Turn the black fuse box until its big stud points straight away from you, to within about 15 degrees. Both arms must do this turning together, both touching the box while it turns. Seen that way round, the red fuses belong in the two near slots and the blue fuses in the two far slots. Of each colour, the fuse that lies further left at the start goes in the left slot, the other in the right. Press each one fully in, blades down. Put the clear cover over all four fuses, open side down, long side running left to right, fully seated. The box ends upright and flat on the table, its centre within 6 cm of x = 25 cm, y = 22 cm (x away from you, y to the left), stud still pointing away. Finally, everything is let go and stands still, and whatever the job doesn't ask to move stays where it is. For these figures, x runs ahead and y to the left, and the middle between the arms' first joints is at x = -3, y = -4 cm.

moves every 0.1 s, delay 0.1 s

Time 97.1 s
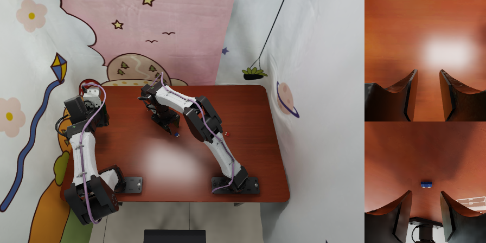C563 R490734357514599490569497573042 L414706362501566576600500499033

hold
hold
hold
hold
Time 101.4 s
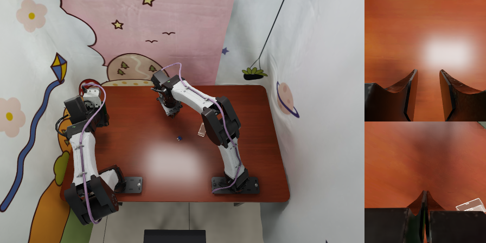C563 R489724369489598516587502550000 L414706362500566576600500499033

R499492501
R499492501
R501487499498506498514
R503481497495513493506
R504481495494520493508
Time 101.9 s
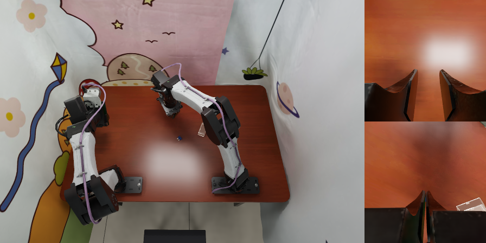C563 R489722370491598515589502546009 L414706362500566576600500499033

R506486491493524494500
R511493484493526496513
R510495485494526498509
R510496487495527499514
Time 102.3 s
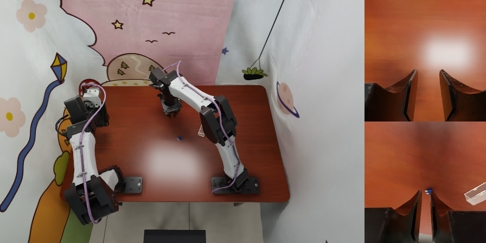C563 R489720368496599511597501525018 L414706362500566576600500499033

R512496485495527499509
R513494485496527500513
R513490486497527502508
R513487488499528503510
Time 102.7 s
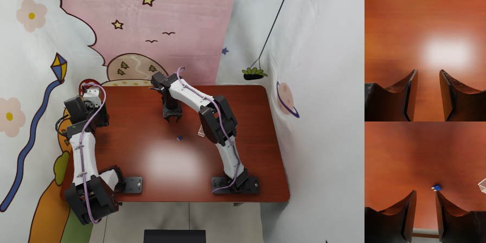C563 R491725362501600504600499502033 L414706362500566576600500499033

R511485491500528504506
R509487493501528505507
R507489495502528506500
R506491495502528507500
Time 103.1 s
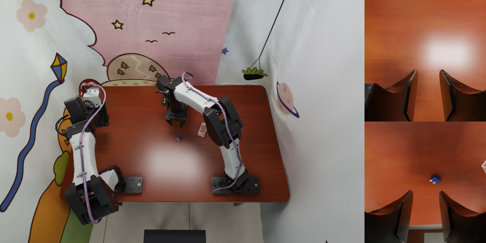C563 R495725357503600500597497477042 L414706362500566576600500499033

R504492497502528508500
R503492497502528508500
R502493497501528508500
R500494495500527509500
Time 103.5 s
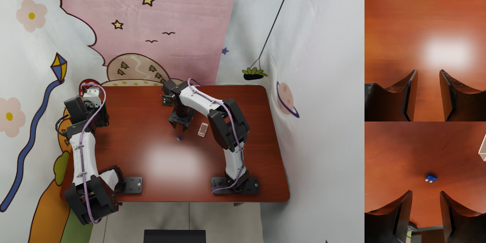C563 R498727353502600499588497453042 L414706362500566576600500499033

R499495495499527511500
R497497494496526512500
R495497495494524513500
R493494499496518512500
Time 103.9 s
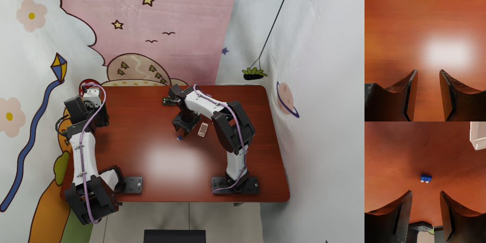C563 R500731349497600493575498433042 L414706362500566576600500499033

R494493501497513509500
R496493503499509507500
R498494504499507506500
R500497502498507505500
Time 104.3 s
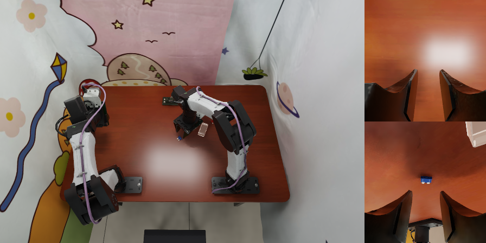C563 R499732349493599490568498427042 L414706362500566576600500499033

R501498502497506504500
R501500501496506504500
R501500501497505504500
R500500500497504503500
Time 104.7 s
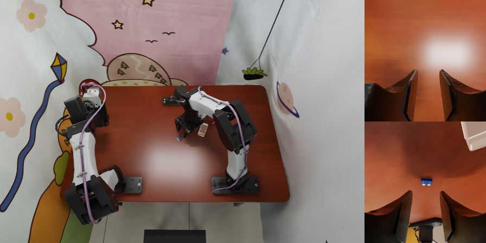C563 R500733350491599489565498424042 L414706362500566576600500499033

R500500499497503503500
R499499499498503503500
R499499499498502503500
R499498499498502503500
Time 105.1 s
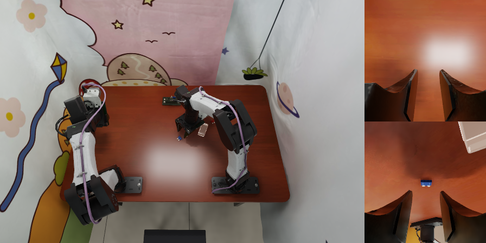C563 R500733349491599489564497423042 L414706362500566576600500499033

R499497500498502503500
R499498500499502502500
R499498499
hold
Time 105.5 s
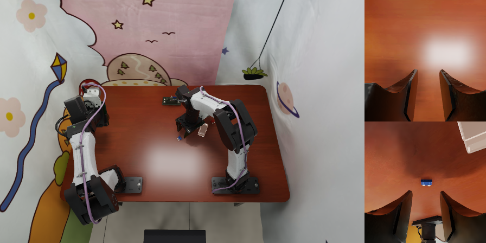C563 R500733349489599488563497422042 L414706362500566576600500499033

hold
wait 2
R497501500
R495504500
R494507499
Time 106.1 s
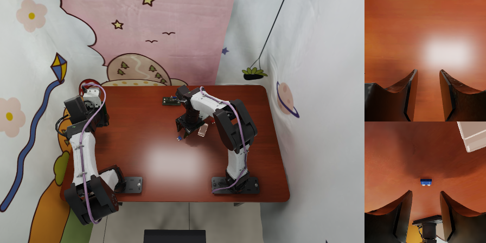C563 R500733349489599487562497421042 L414706362500566576600500499033

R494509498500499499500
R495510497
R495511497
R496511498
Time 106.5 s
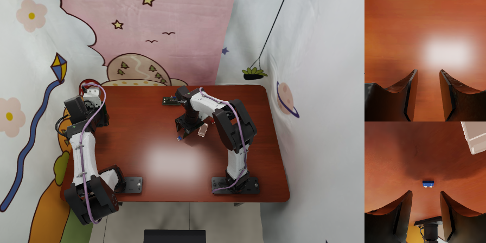C563 R499735350488599488561498421042 L414706362500566576600500499033

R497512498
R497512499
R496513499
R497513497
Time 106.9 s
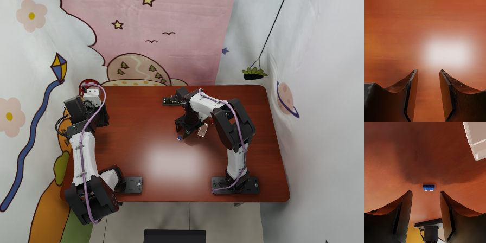C563 R499737350488599488561498421042 L414706362500566576600500499033

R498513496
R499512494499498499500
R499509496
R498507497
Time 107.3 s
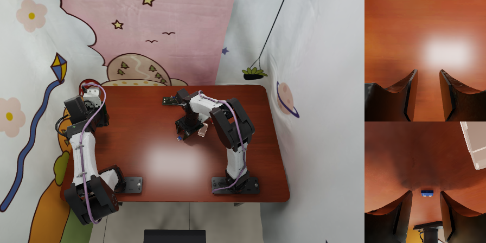C563 R499739349488599488561497421042 L414706362500566576600500499033

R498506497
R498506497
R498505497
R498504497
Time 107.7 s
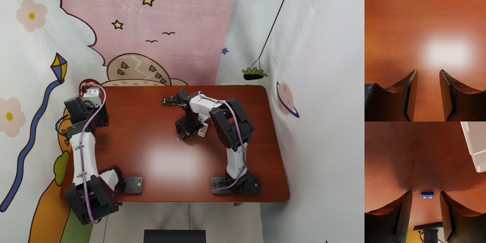C563 R499740349489599487561497421042 L414706362500566576600500499033

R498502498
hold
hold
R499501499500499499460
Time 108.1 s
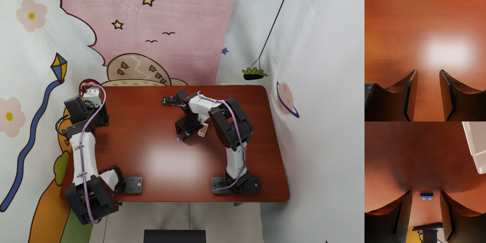C563 R499740349489598487562497421042 L414706362500566576600500499033

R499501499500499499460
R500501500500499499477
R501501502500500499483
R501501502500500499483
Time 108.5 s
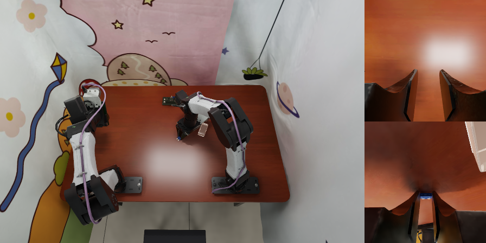C563 R498740348489598486562496422018 L414706362500566576600500499033

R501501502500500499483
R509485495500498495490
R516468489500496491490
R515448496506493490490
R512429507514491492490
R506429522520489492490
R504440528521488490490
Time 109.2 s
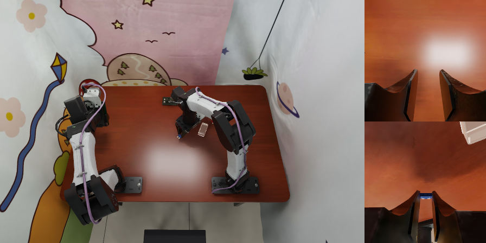C563 R499727350495600496568500427018 L414706362500566576600500499033

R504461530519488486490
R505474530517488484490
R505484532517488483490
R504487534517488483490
